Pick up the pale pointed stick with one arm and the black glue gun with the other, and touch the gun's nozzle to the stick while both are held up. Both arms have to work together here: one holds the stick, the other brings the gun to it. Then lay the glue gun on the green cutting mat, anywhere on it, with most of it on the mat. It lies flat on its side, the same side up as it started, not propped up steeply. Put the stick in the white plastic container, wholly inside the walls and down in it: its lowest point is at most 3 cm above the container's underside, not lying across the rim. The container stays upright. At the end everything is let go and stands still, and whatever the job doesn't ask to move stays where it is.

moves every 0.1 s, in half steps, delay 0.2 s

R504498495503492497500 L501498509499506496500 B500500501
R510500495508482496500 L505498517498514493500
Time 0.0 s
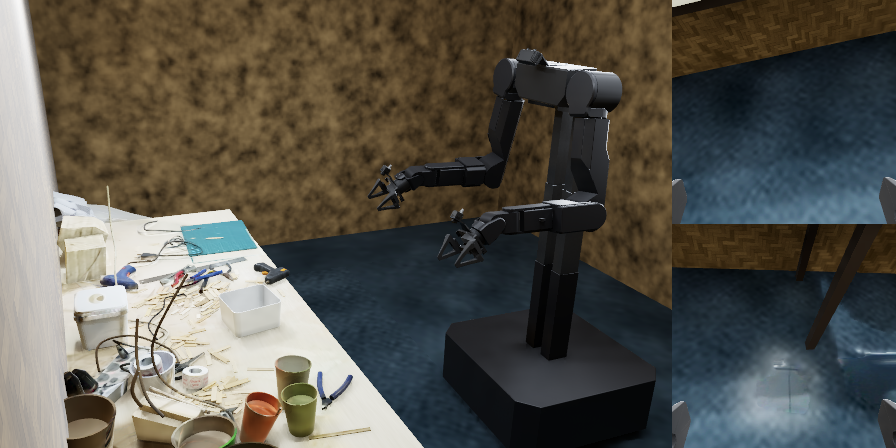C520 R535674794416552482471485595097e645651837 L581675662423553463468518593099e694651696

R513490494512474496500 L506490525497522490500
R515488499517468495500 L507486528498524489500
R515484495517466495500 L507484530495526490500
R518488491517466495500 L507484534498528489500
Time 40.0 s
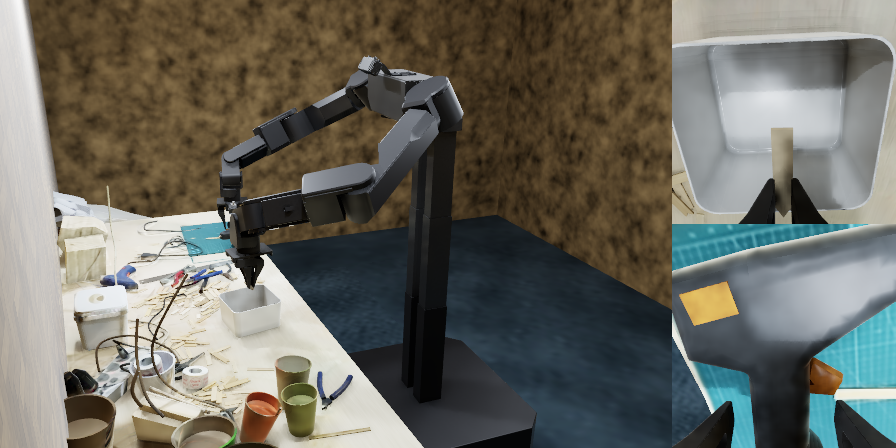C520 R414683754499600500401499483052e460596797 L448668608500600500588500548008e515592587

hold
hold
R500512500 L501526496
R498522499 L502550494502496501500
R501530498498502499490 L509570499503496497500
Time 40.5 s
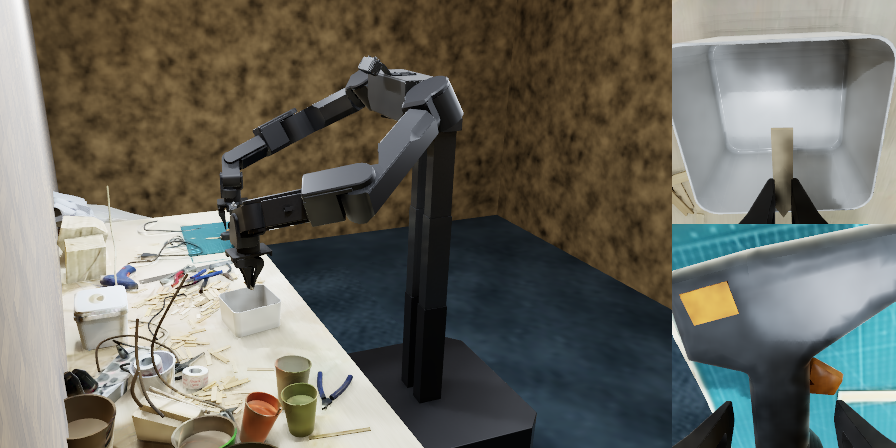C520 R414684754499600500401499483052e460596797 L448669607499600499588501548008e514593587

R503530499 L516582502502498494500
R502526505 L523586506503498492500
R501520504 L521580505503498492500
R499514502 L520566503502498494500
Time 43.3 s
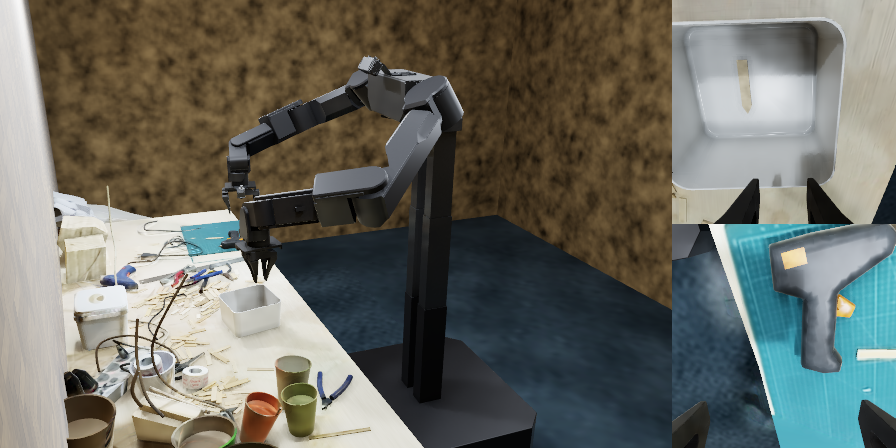C520 R422670755501600501401501483077e464590807 L454665609500600500587500549024e521593583

R494490504 L498494499
R496494505 L498496499
L499496497
hold
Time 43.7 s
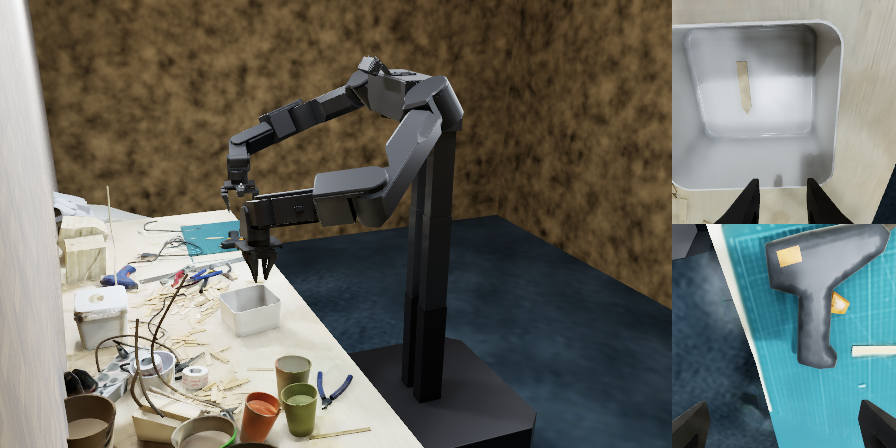C520 R421669756500600501401500483077e465589807 L454664609500600500587500548024e521593583

hold
hold
hold
hold
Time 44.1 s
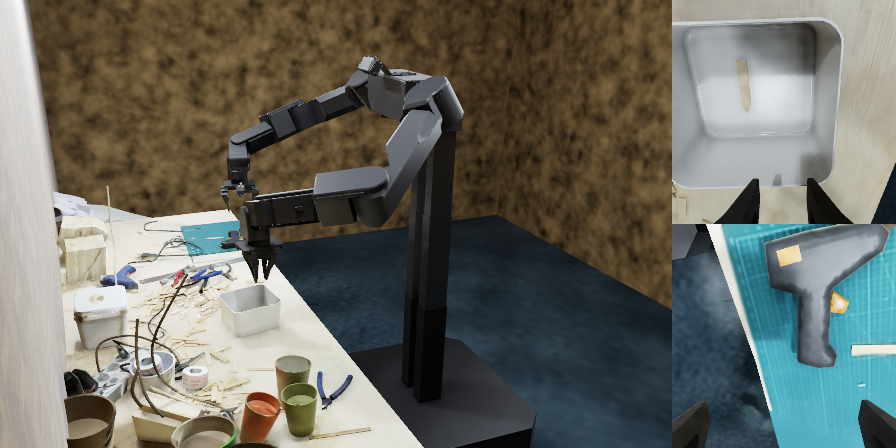C520 R421668756500600500401500483077e465589807 L455664609500600500587500549024e522593583

hold
hold
hold
hold
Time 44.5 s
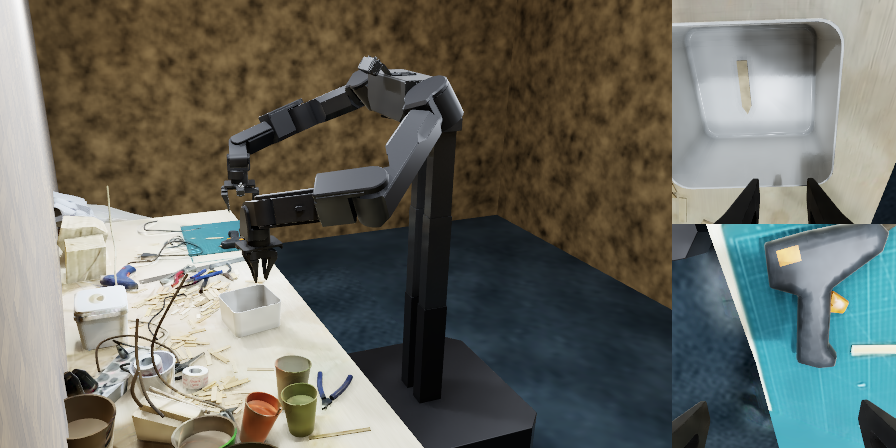C520 R421668756500600500401500483077e465589807 L454664609500600500587500549024e522593583

hold
hold
hold
hold
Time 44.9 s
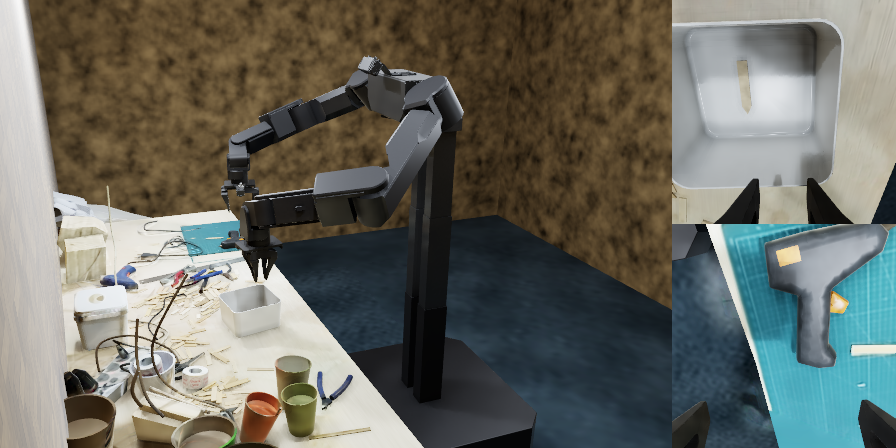C520 R421668756500600500401500483077e465589807 L454664609500600500587500549024e522593583

hold
hold
hold
hold
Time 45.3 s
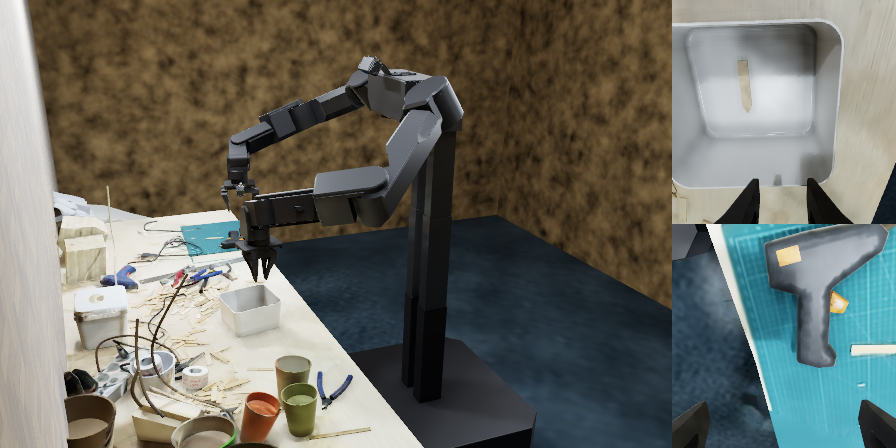C520 R421668756500600500401500483077e465589807 L454664609500600500587500549024e522593582

done
